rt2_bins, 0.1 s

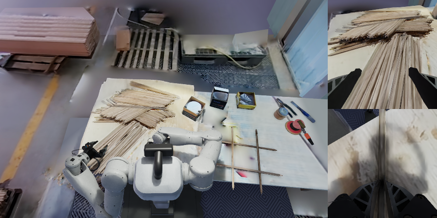R 211 45 15, -25 19 -95, 60 80 0, 11. L 257 400 157, 74 -32 -58, -39 -92 2, 82. Camera -192 -32 1361, 51 1 -86, 0 -100 -1

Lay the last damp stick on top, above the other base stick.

0 128 128 132 128 128 128 255 128 128 128 128 128 128 0
